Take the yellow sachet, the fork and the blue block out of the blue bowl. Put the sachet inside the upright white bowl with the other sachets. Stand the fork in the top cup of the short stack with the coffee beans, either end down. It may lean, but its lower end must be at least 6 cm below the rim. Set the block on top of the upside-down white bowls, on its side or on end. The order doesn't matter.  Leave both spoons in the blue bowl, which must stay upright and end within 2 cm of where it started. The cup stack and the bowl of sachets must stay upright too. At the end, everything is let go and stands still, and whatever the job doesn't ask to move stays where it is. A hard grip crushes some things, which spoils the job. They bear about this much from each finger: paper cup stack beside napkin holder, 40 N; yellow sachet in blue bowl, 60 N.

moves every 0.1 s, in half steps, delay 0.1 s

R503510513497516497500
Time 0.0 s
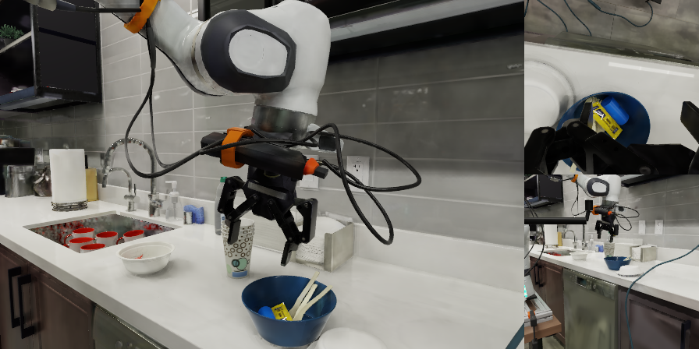C506 R497544363483598510412481544088e409442300

R507522526495532497500
R511534541491550494495
R513544552489558494495
R514548556487564493493
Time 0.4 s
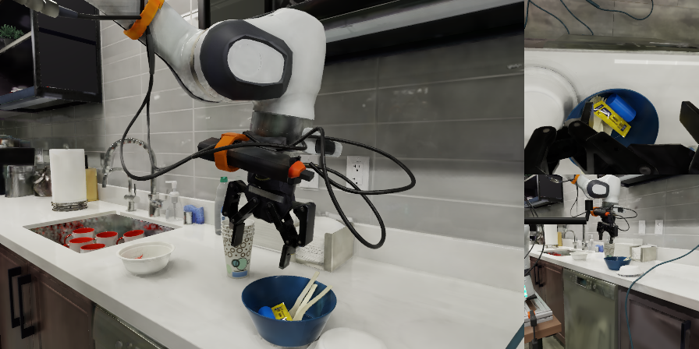C506 R498547367487599510422484560083e410442302

R516548557488566491500
R519548555486566491491
R519546553486568491493
R519546553486568491495
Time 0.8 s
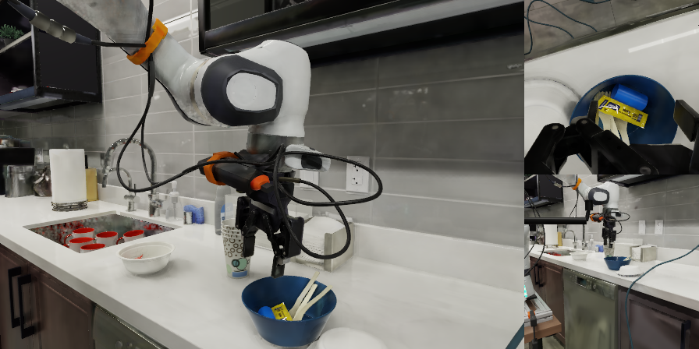C506 R500554375493600507446490584073e413443308

R521544554486568491500
R522538550488560491500
R525532546488552491500
R524520532491534494500
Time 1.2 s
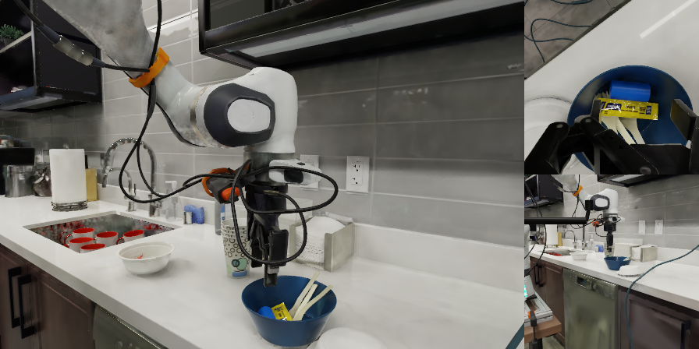C506 R501561382498600502474497597073e416444313

R520508521495520497500
R518500512497510497500
R517496506498506498500
R513494505
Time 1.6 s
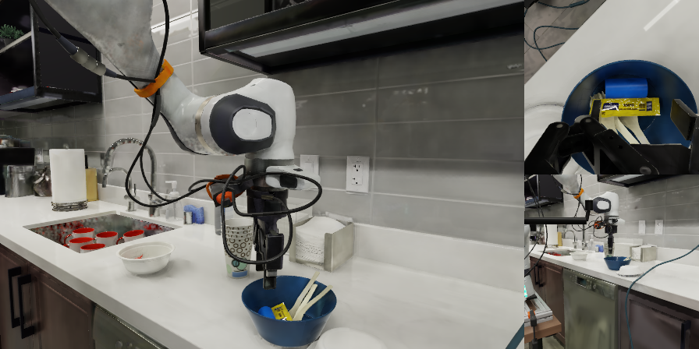C506 R502562384499600501482499598073e418444316

R511496505
R510496502
R508500502
R504500501
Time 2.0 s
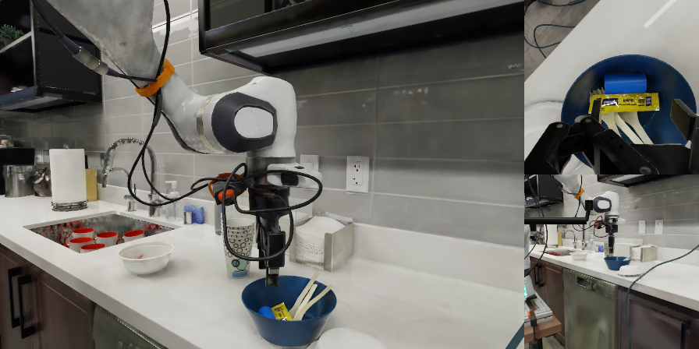C506 R503561385500600500483500599073e419445316

hold
hold
hold
hold
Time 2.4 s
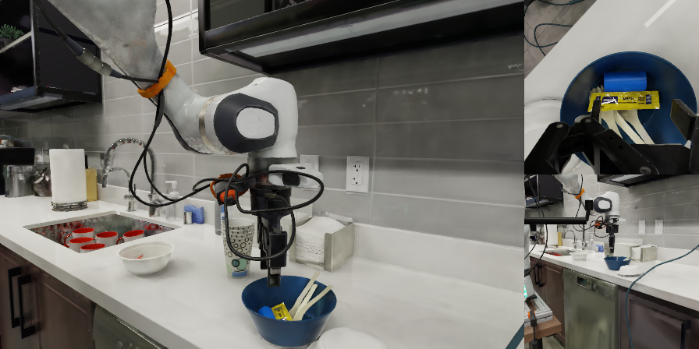C506 R503562385500600500483500599073e420445317

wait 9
R500524498500498500500
R501550496
R501572496500496500500
R503586497
R504588499502494498500
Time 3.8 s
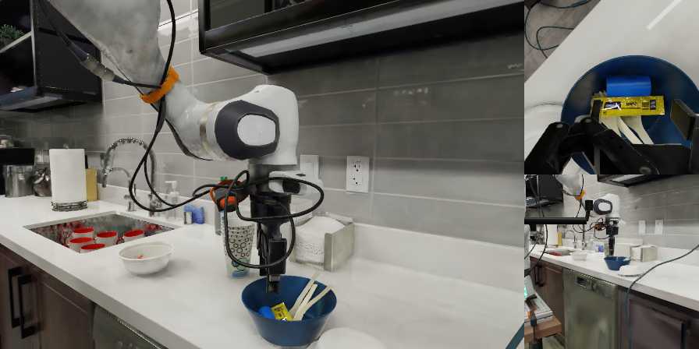C506 R503568384499600498483502599073e421446319

R504582501505496497500
R503566503505496497500
R501552504507498497500
R501542506507498497500
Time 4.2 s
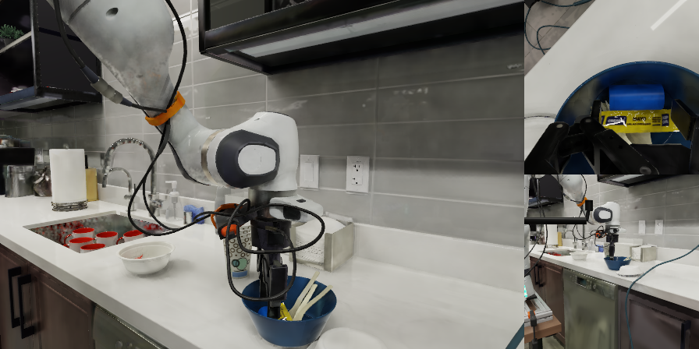C506 R503577383499600497482503598073e425448323

R501538506507498497500
R499528506506498499500
R499522506506498499500
R499516506506498499493
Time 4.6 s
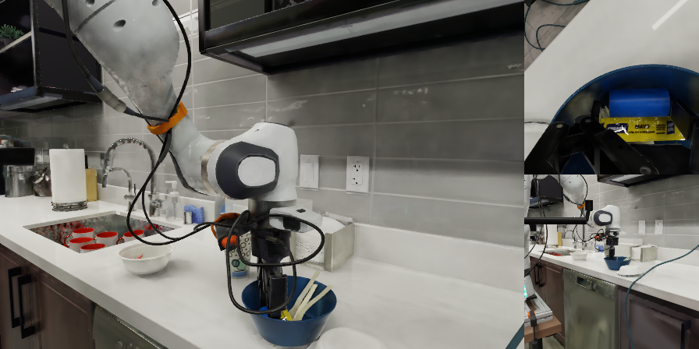C506 R503581383499600497482503598073e426448325

R501512506509498498493
R501510506509498498500
R501510506507498497500
R498510502
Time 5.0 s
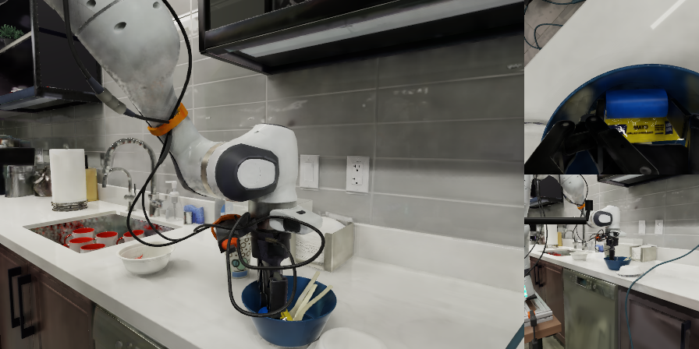C506 R504581384500600498481502598065e427449325

R498508500
R498504500
hold
hold
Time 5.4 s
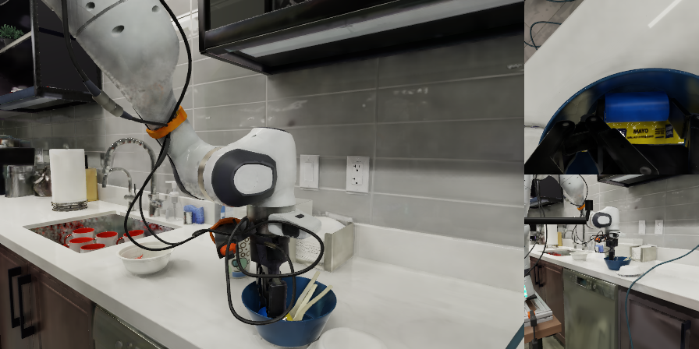C506 R503582384500600500481500598065e427449325

hold
R500498500500500500474
R500498500500500500474
R500498500500500500478
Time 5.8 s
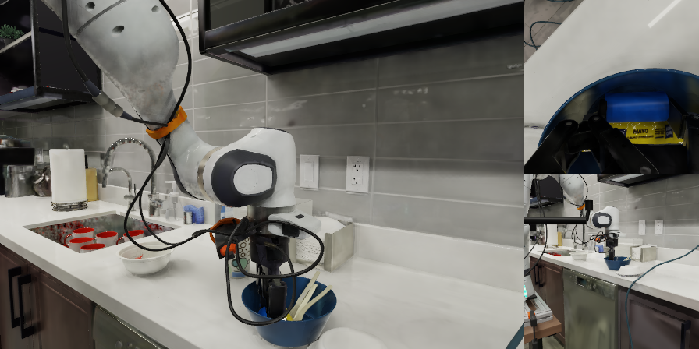C506 R503582384500600500481500598060e427449325

R500498500500500500480
R500498500500500500480
R500498500500500502480
hold
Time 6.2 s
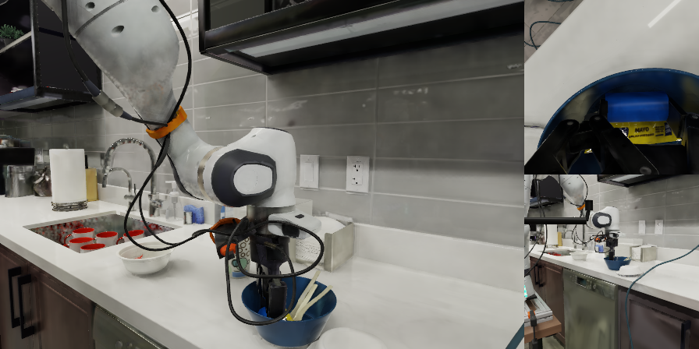C506 R503582384500600500481500598060e427449325

hold
hold
hold
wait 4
R500476500
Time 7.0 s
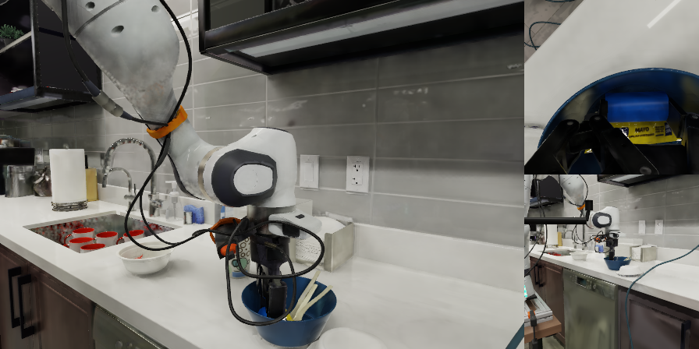C506 R503582384500600500481500598060e426448325

R500454500
R502416500
R500388500
R511366488500508498490
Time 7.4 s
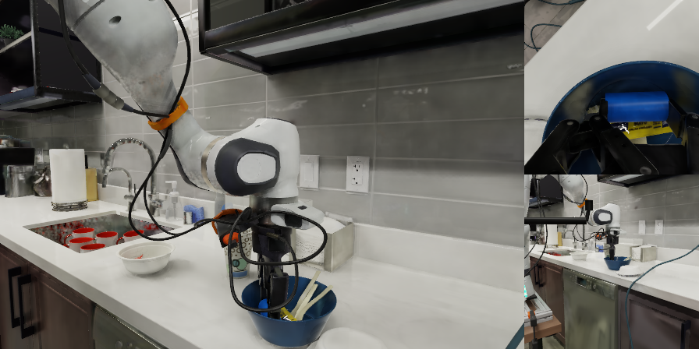C506 R504574385498600500481500598060e424447322

R522356474499518496490
R548384449499534496490
R570416431497548495490
R587458419495562497490
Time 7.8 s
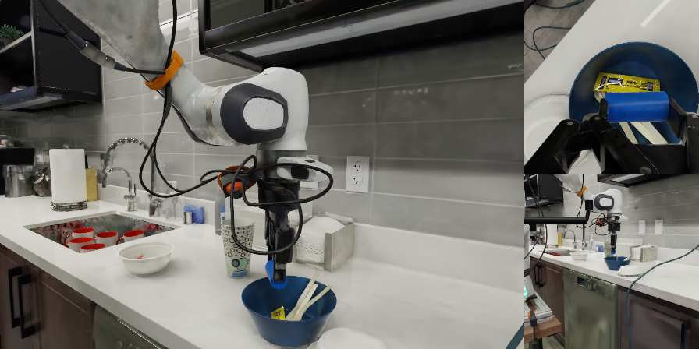C506 R509555381499600503493497600060e420445315

R597486415492570498490
R602502416492574498490
R606512419492576500490
R607524421494576501490
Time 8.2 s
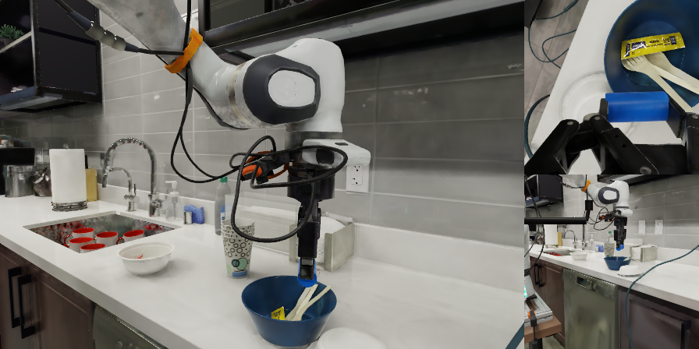C506 R522552367500600502527498596060e422445314

R608536426494574501490
R593542441496562501490
R580546454496552501490
R554536477496536499490
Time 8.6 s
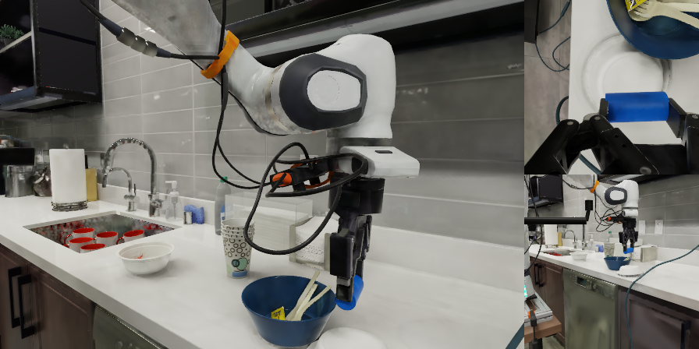C506 R535556356499600501555500583060e429447317

R536524494497522497490
R524514503498514498490
R517508506499510496490
R515506505499508496490
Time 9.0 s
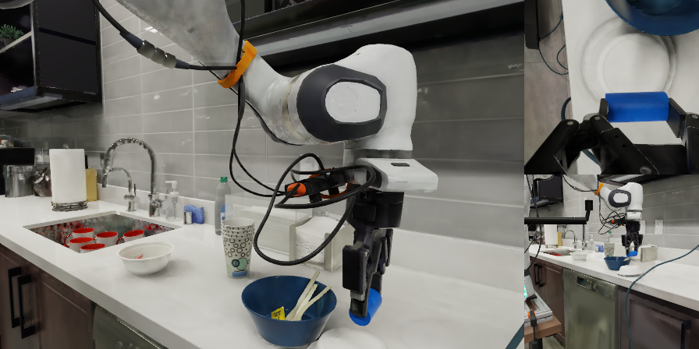C506 R537558355498600500561501579060e432449319

R514506503498506498490
R514508503
R510508502
R508506502
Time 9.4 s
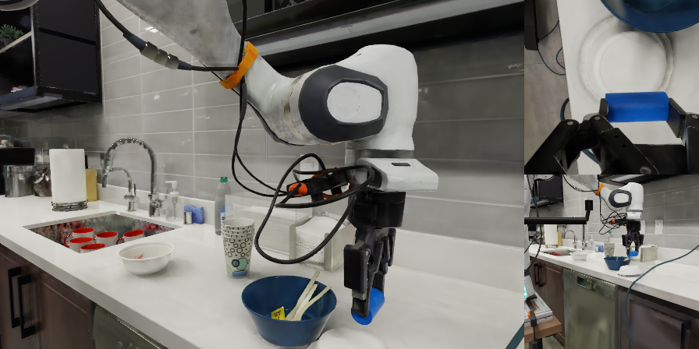C506 R539558355499600500563501578060e433449319

R504502501
hold
hold
R498498498
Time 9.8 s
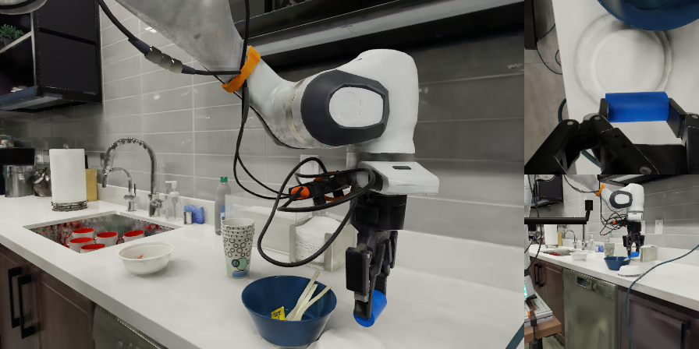C506 R539559355500600500563501578060e434450320

R497498495
R497498497
R497498497
R497498497
R497498497
R497498497
R497498497
R497498497
R496498499
R496498499
R496498499
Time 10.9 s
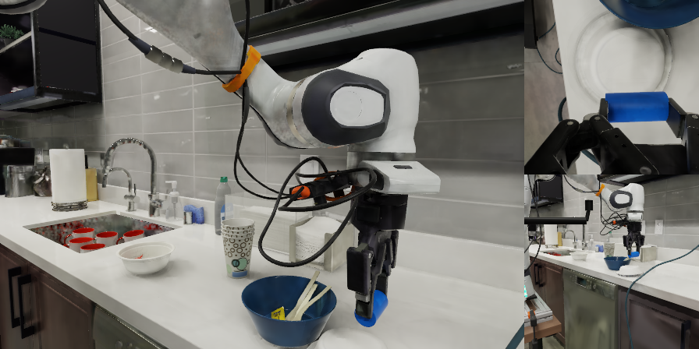C506 R540559355500600499563501578060e433450320

R496500499
R496500499
R496502499
R496502499
R484522509
R473544519
R469558522
R474564525
R486558519
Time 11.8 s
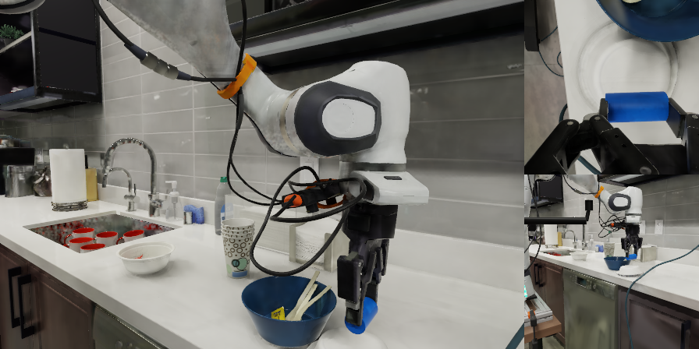C506 R535564357498600499562502579060e433450320

R495552515
R504544511503504497490
R508536510503504497490
R510526510503504497490
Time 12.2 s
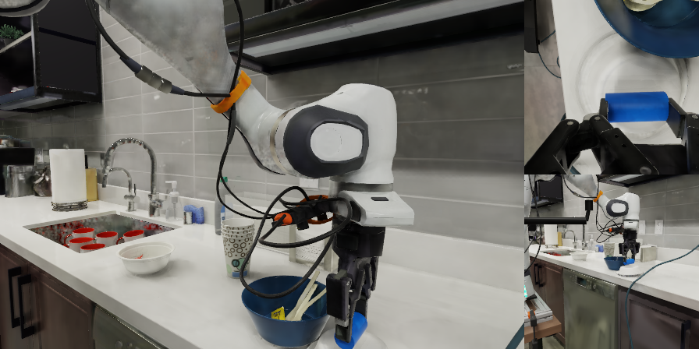C506 R533570357499600498561502579060e434450321

R510518512503504497490
R510514512503504497516
R510512512502504498516
R508512512502504498516
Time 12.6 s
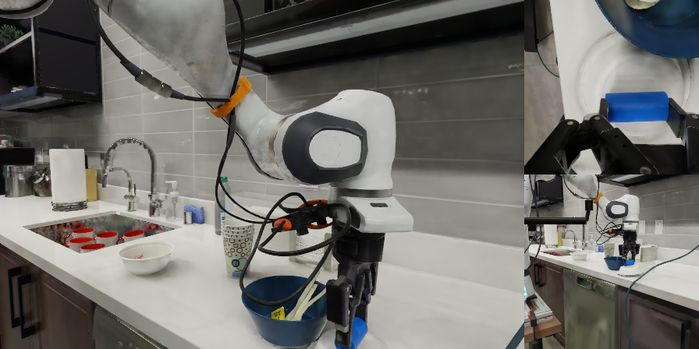C506 R533571357499600498561502579068e434451322

R508512512502504498508
R508510510
R507508508
R505504503
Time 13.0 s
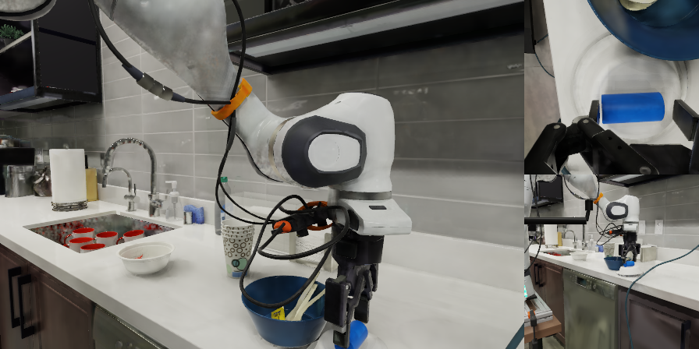C506 R534572359500600499562501578076e435451322

R506500499
R504496499
R504496499
R504496501
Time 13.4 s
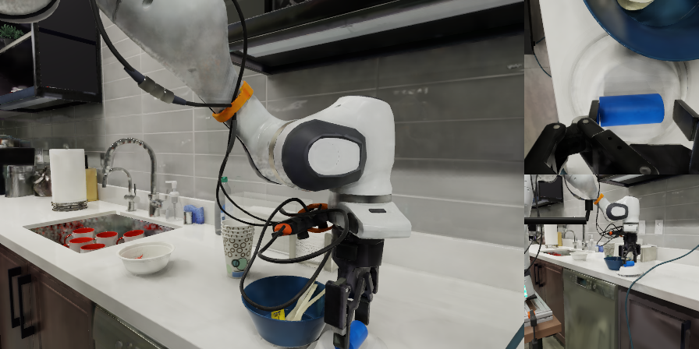C506 R534573359500600499563501578076e435451323

R502496500
hold
hold
hold
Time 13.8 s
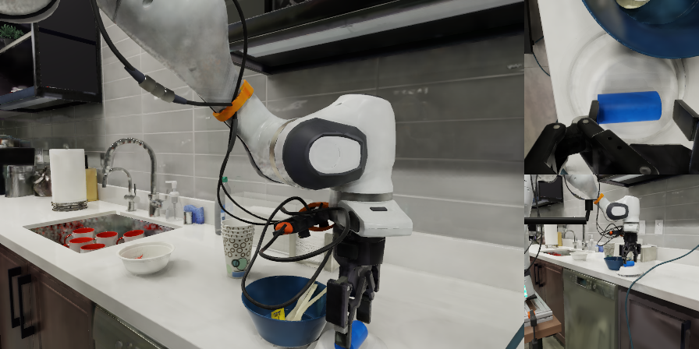C506 R535572359500600500563500578076e435451322

hold
R498476500
R498450500
R494418509499494504500
R488394518501488506500
R484410527500472510495
R481436531499458512495
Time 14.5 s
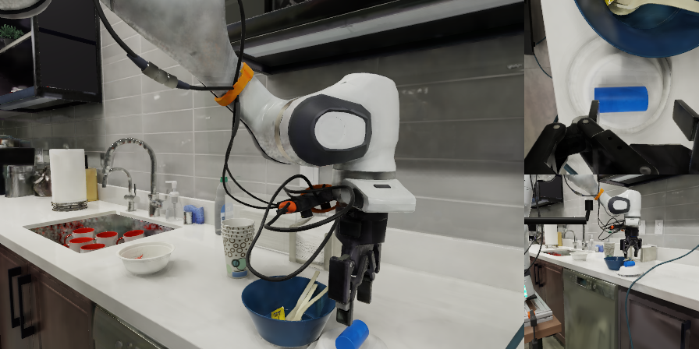C506 R535561362498600501560500580074e433450322

R481468531499444516492
R483490531498438520495
R486500536499434522491
R491502541499434522494
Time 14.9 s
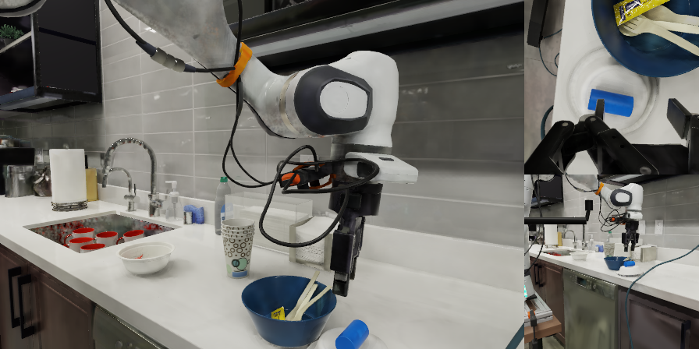C506 R531556367490600499535505593064e434451323

R494502546501434523491
R496502548501434525495
R498500549501434525491
R500500545501434525495
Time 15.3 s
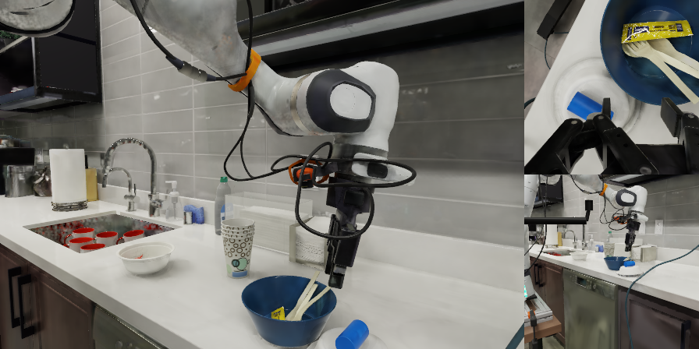C506 R529557374481598494502507600055e439455329

R503502542501434523485
R504502538501434523490
R504504536501434523491
R504506536499434522500
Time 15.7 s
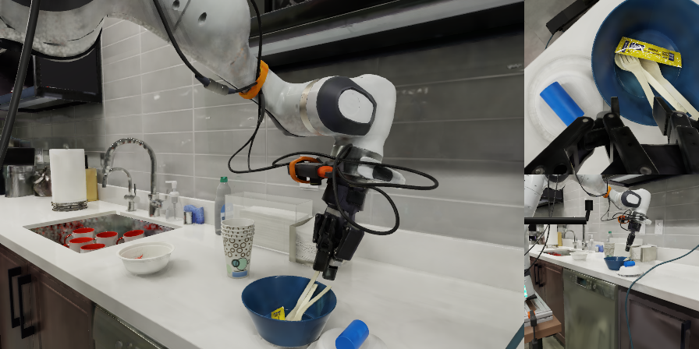C506 R526557382472595488470504595040e444461334

R507514534498442518500
R509522535497448516500
R514518519498466510500
R517510506497480505500
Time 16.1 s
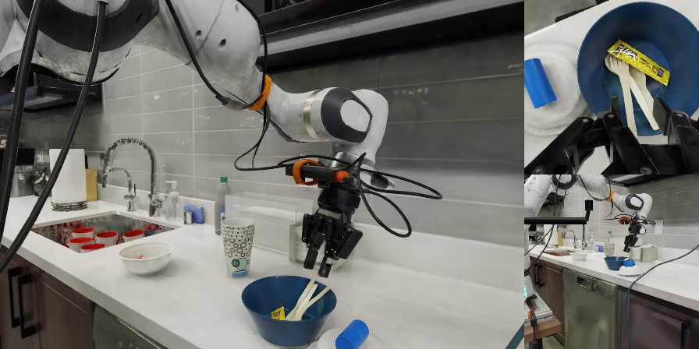C506 R524560389468593481447499585040e449467339

R518500494498488502500
R515492489498492500500
R513488487
R511488486
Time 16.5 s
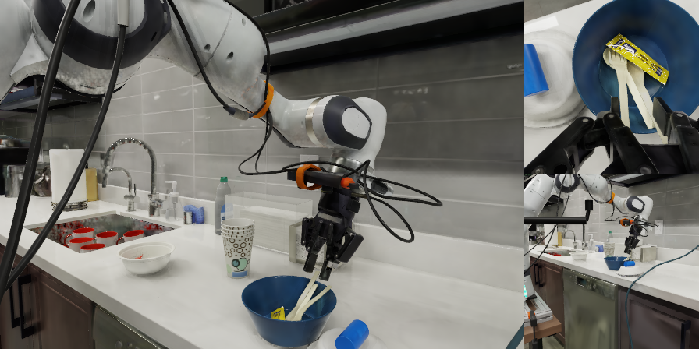C506 R526561390468593479444499583040e450469341

R508492490
R506496493
hold
hold
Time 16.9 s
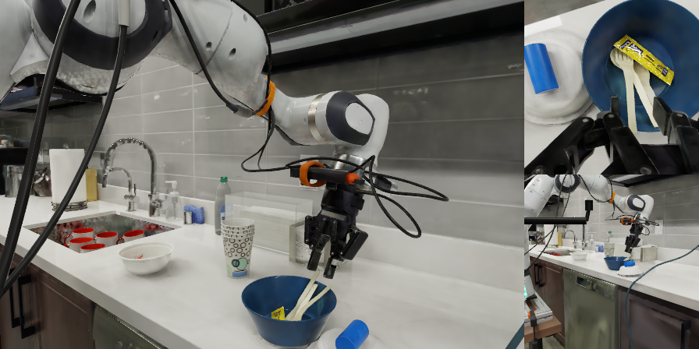C506 R527560388469593478442500582040e451469340

hold
hold
hold
hold
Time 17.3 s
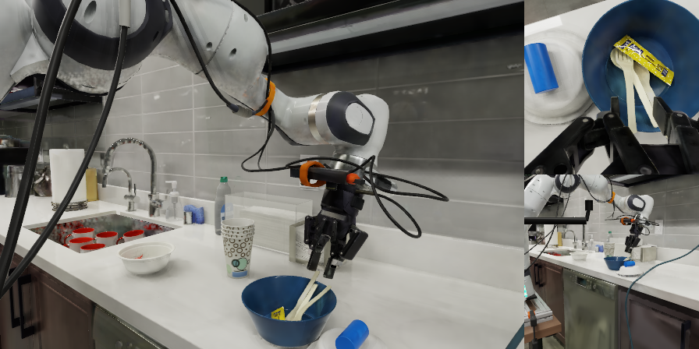C506 R527560388469592478442500582040e451469340

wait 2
R500514502498500500484
R501526504498500500484
R501536504500500500488
R503542507
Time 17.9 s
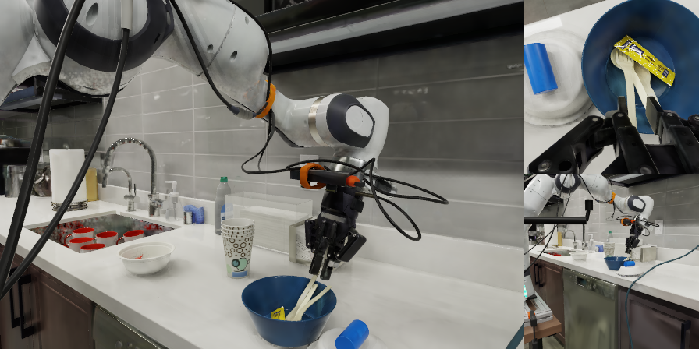C506 R526562388468592477442500582024e452470341

R505540507
R504536509
R504526509
R503522507
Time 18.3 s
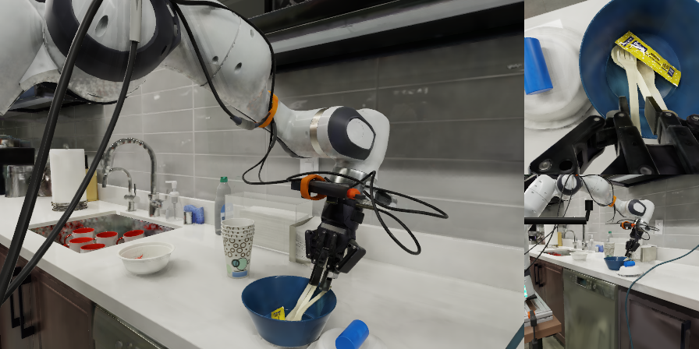C506 R527567388467592477442500582024e453472342

R503520507
R501520506
R501524506
R499526506
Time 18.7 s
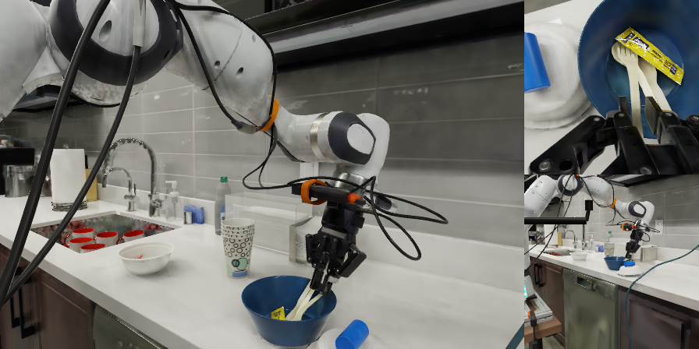C506 R527569388467592477442500581024e453473342

R499526504
R497520503
R497514503
R497510503503500497491
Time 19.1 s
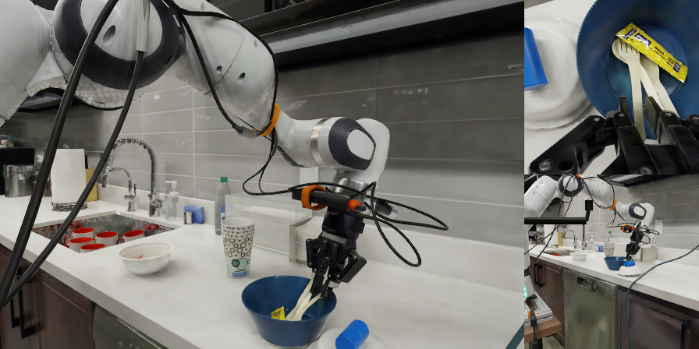C506 R527571388467592476442500581024e454474342

R497508503503500497491
R497508503503500497494
R497508503
R495506503
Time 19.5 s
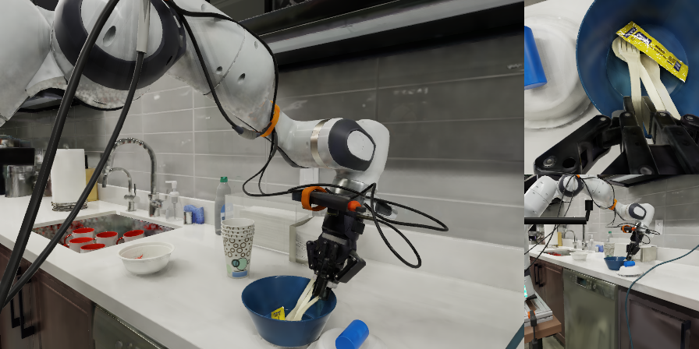C506 R528572389468592477442500581015e454474343

R494502501
R494496501
R496494499
R497492497
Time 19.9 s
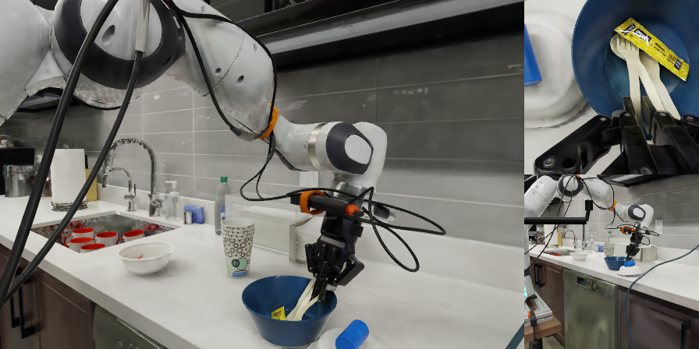C506 R527573389469592477442500581015e453473343

R498494498
R498498498500502500485
R500500500500502500485
R500502500500502500489
